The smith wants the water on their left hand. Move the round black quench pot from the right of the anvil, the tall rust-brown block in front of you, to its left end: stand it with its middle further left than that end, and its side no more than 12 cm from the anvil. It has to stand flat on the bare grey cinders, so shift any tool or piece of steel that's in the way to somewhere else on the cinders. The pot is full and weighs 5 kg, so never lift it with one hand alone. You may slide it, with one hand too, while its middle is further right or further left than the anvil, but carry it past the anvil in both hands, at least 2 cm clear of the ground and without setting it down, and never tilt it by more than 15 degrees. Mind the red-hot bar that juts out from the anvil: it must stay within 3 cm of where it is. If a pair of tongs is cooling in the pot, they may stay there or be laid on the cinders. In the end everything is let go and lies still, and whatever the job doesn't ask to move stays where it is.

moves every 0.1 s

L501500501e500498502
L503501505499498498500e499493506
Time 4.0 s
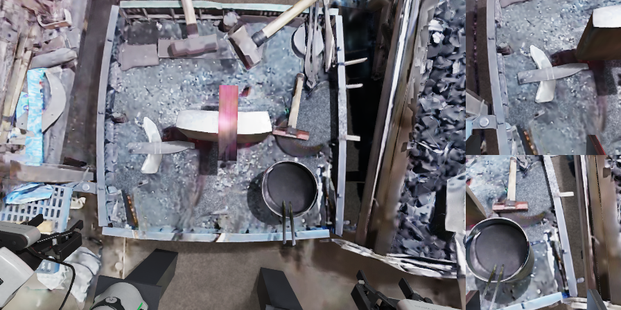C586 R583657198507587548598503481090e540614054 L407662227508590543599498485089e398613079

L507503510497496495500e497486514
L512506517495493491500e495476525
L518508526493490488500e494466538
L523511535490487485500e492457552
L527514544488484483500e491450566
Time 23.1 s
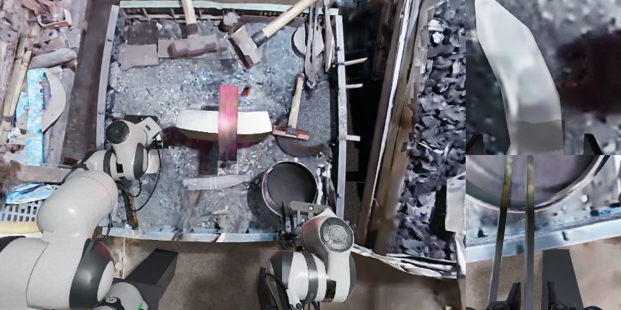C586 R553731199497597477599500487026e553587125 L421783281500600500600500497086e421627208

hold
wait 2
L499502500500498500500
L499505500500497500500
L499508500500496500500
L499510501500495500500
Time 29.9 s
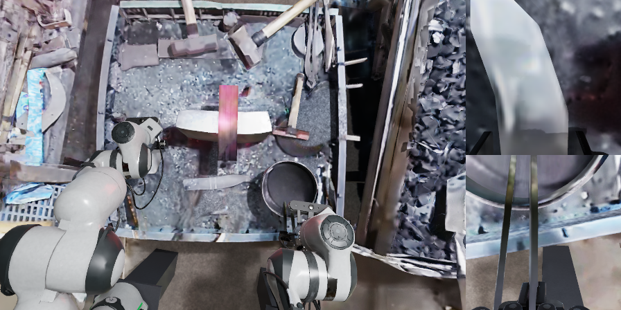C586 R553730199497597475599500487009e553587125 L420792280498600498600502506072e423634211

L500500500500500500486
L500500500500500500487
hold
hold
R500497504 L500499500500500500460
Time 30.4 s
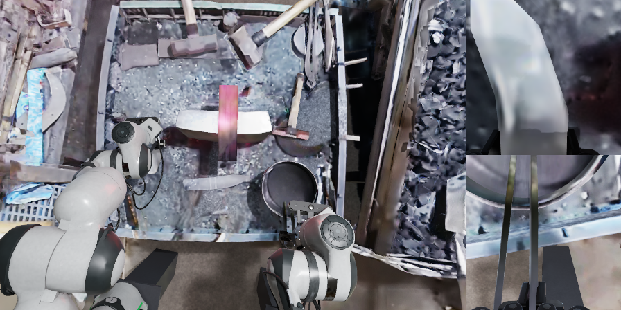C586 R553730199497597475599500487009e553587125 L420792280498600498600502506058e423634211

R500494506 L500498501500500500460
R500488510 L500493501500500500460
R500481515 L500487502
R501471522 L500478506500501500490
R501462528 L500468510501502500490
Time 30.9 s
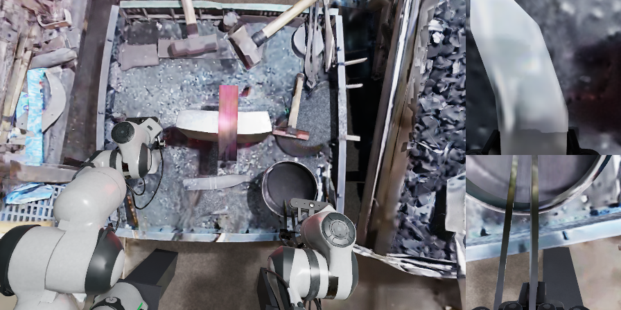C586 R553727202497597476599500487009e553587125 L420791281498600498600502506058e423634211

R501452533 L500463524500508500490
R502445535 L501461536500514500490
R502441536 L500469548500519501490
R502439536 L499479558500523501490
R501438533 L497489563500525501490
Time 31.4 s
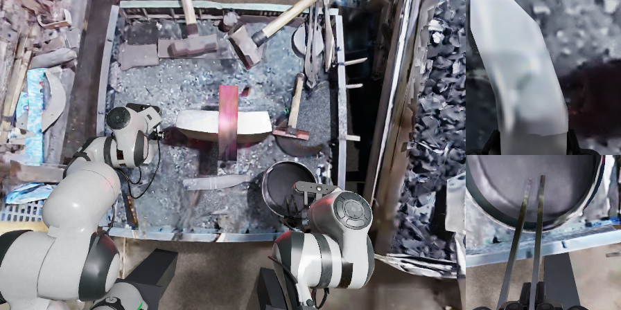C586 R553711214496597476599501488008e553587125 L421781291498600499599501486058e422632210

R499437532 L495497567500525501490
R498435528 L496505569500525501490
R497434525 L497510570500524501490
R496435522501494500493 L497517563500519501490
R496436519502487501493 L497522557501515501490
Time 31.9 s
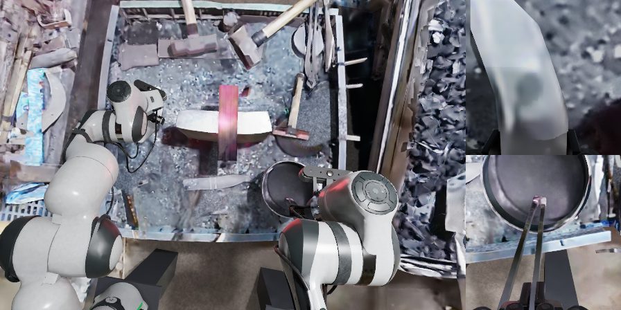C586 R553690223497597476599501490008e553587125 L421781310498600499591501458058e418643215

R494440515502480502493 L496526544501509501490
R492444511503475503493 L495528534501505501490
R491448509503473503493 L495524525
R492451508503472503493 L494519520
R492454507503471503493 L494512517
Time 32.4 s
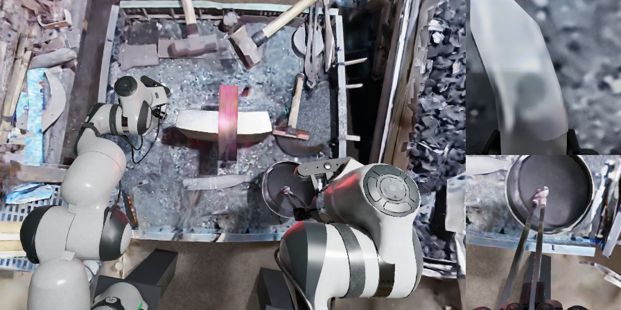C586 R553675228500598480598504519008e553587124 L421791316498600499588501452058e418657219

R493455507504471503493 L494507515
R492456507504471503493 L494502514
R492456507504471503493 L494501513
R490457505504471503493 L494501512
R488458503504471503493 L494501512
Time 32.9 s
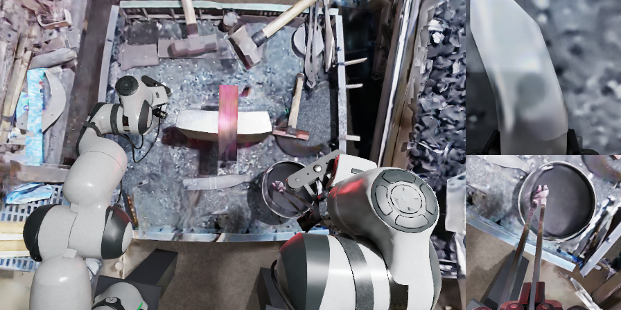C586 R551663231503599485585505552008e552586121 L421792317498600499588502452058e417659219

R483461498504471503493 L494501512
R479464494504471503493 L494501512
R474471489504471503493 L494501512
R471477485504471503493 L495501511
R469484482504471504493 L496501511
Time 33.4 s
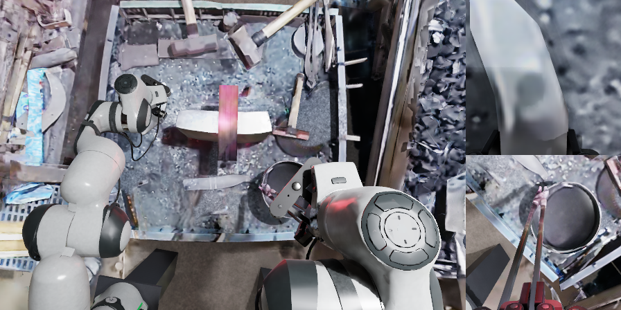C586 R545655229504600491562505579008e551586116 L421792317498600498587501451058e416660219

R468490479504471504493 L496501510
R466494477504471505493 L497501510
R463495477505472505493 L497501509
R463495478505474506493 L499501507
R463495479505477506493 L499500505
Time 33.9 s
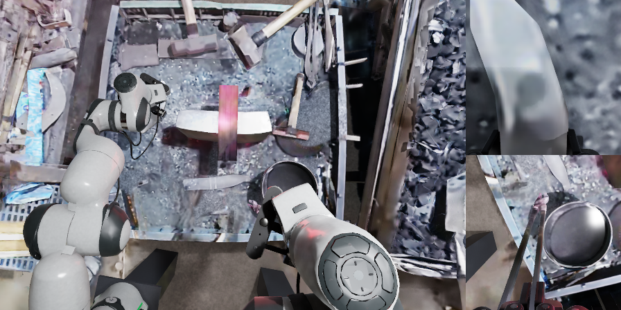C586 R536655222505600494532504595008e551586108 L420792319498600499588502452058e416661219

R466494482505480506493 L500500504
R468494484505483506493 L501500502
R472493487504486506493 L501500502
R475493488503489506493
R478493491503492506493
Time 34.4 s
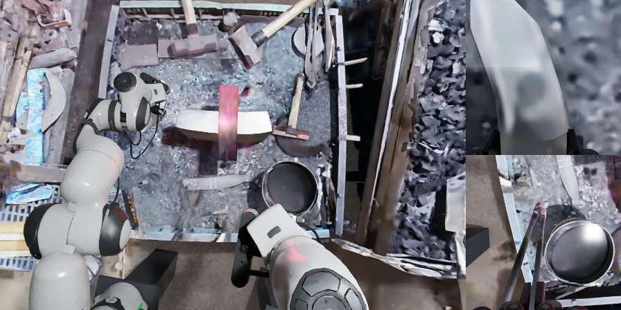C586 R529656217503600498515502599007e552587102 L419792320498600499588502452058e415662219

R480492493503493505493
R483492495503495505493
R485491496502496505493
R487491497502497505493
R487491497502497505493
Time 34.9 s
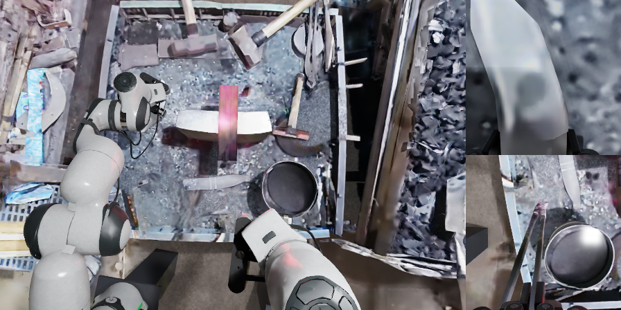C586 R527656216503600498512501599007e552587100 L419792320497600499588502452058e415662219

R487491497502498505493
R487491497502498505493
R490491498502498504493
R493494498
R496497499
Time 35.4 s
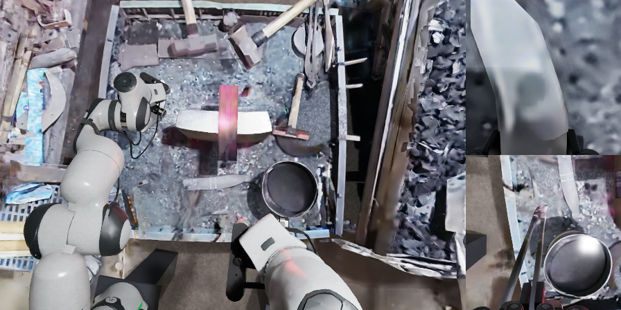C586 R524654216499600500509500600007e552587099 L419792320497600500588502452058e415662219

hold
R500502501
R500502501
R500501501
R500501502
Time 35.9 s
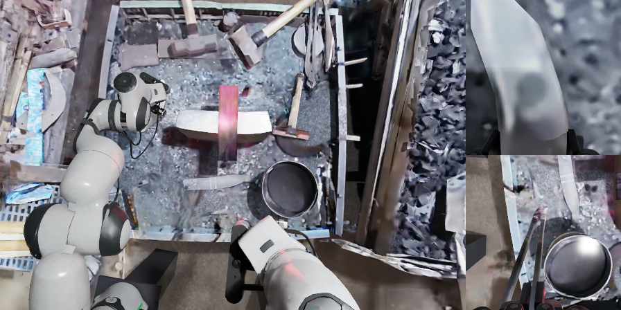C586 R524654215499600500509500600007e552588098 L419792320497600500588502452058e415662219

R500500502
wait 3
R504507501 L501499499499500500520
R508514500 L501497499499500500520
R514526498 L501491499499500500520
R521535496 L501486498499500500515
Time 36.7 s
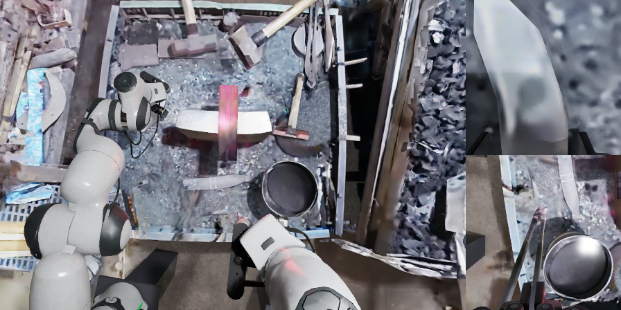C586 R525658216498600500509500600007e553588098 L420792322498600501588503452077e416661219

R528545493 L499475495
R533551491 L497464491
R536554489 L495447486497500501500
R537554487 L494435479496500501500
R535553486 L491428468495500500500
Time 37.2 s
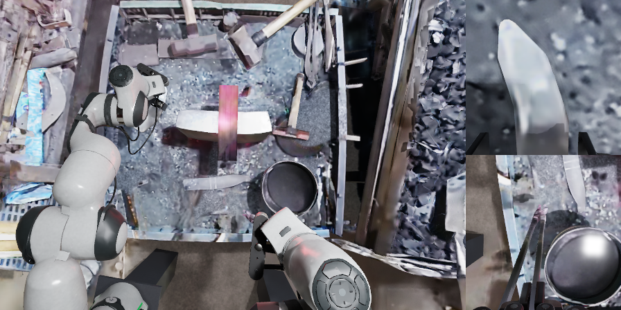C586 R535678215497600499510502599007e553588099 L421779326498600506588504452078e416654218

R532553486 L489425459494500499500
R527554487501499497493 L487427450494501498500
R523556489501499497493 L486430445494501497500
R517551492501499497493 L486433441495502496500
R513546496500499497493 L486435440496502495500
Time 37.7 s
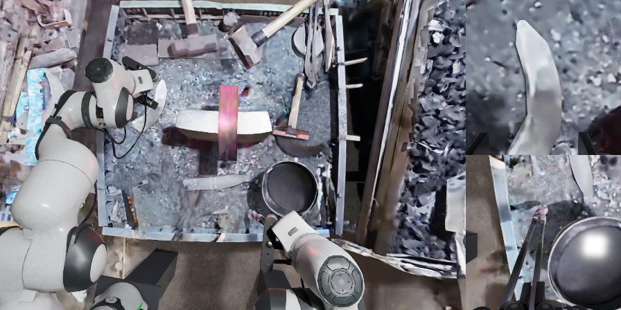C586 R541699212496600501511500599008e554587100 L419754320499600507588504453078e414631211

R510536498499499497493 L487435440496503494500
R509529500499498497493 L490435441497503493500
R509521501499498497493 L493441444497503493500
R508517501500498497493 L496448446497502493500
R508513500500498497493 L499459450496502493500
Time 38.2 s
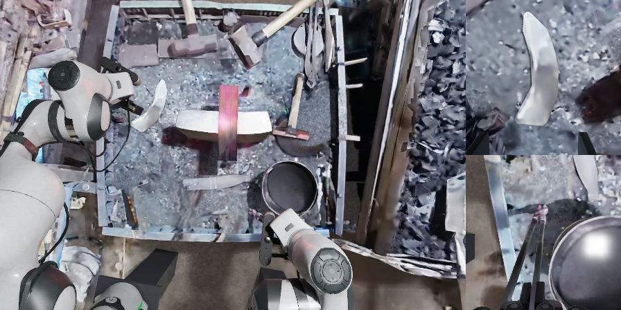C586 R541709212496600500511500599008e553587105 L414732311502600509588503452078e411612198

R508511499500498497493 L501467455496502493500
R508510498499498497493 L502478460495502494500
R508511497499498497493 L503485465495502494500
R508511497499498497493 L504492469495502495500
R508511497499498497493 L504496472495502495500
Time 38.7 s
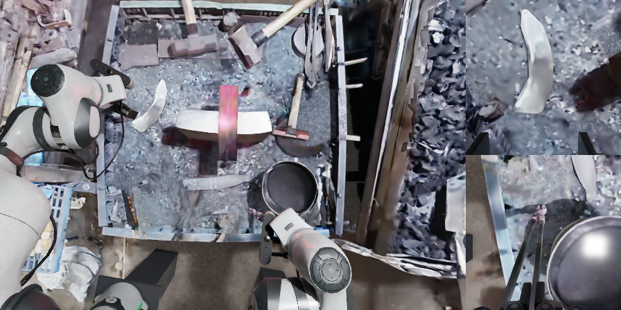C586 R541710212496600501511499599007e553586106 L413724306503599510588502452078e410606192

R508511497499498497493 L504497473495502495500
R508511496499498497493 L504497474495502495500
R507510496498499497493 L504497474495502495500
R504510495498499498493 L504497474495502495500
R502509494 L502496478496502496500
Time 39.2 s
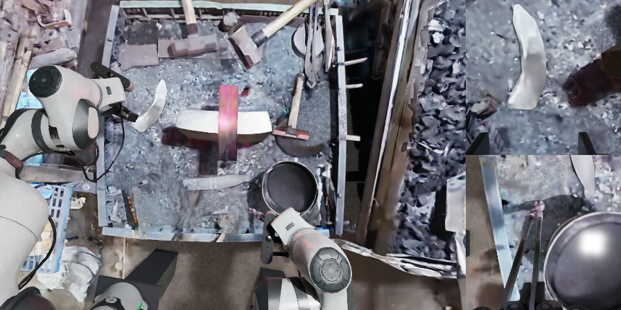C586 R543710213498600502510498599008e553586107 L414724303506600507587498451078e410605191

R502509494 L501496484498502498500
R502509494 L501497490
R501509494 L501500496
R501509494 L501502500
R501509494 L501503503
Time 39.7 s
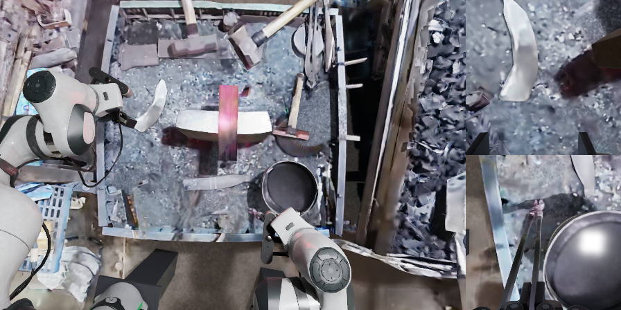C586 R543710213498600502510498600008e553586107 L414723299508600505586496450078e409603188

R500509494 L500503504
R500509494 L500502504
R500509494 L500502504
R500509494 L500502504
R500509494 L500502504
R500509494 L500502504
R500509494 L500502504
R500509494 L500502505
R500509494 L500502505
R500509494 L500501504
R500509494 L500500503
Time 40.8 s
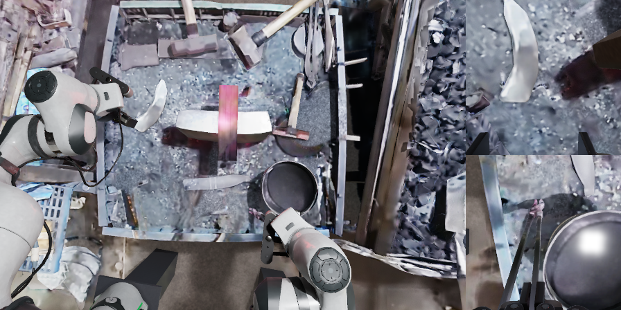C586 R543710213498600502510498600008e553586107 L414724299508600505587496450078e409603189

R500509494 L500499502
R500509494
R500509494
R500509494
R500509494
R500509494
R495522494
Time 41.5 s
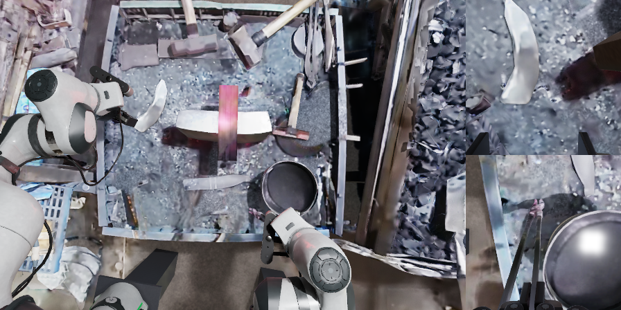C586 R543710213498600502510498600008e553586107 L415724300508600506586496450078e409604189

R491536495
R482532495
R473527491496500500493
R460522489495501500492
R449517490494501500492
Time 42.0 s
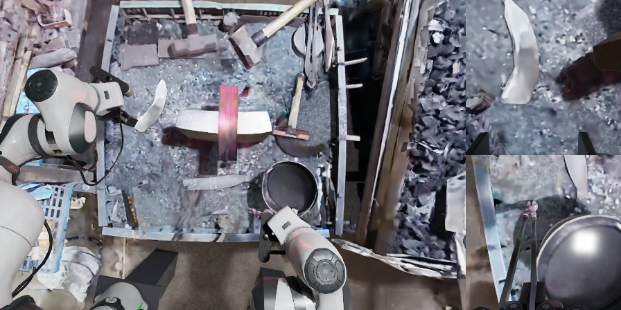C586 R541710215499600505508495600008e553586108 L415724300508600506586496450078e409604189

R436513491494502500492
R428509493494502501492
R425508495494503502492
R427507496494503502493
R429507499494503503493
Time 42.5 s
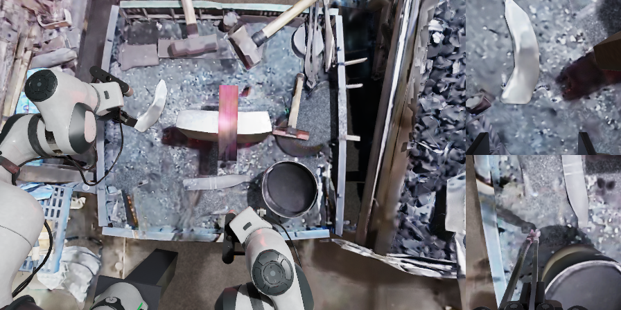C586 R519708215501600505507495600008e550586111 L415724300508600506586496450078e409604189

R432506500494503502493
R433505501494503502493
R434503502494503502493
R434503502495503502493
R434502504496503501493
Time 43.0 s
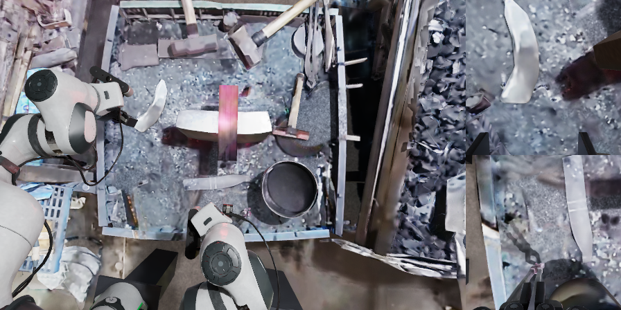C586 R497711216499600502507498600008e546587122 L414724300508600505586496450078e409604189

R433501505497503501493
R433501507498503500493
R434502509
R435504510
R436508511
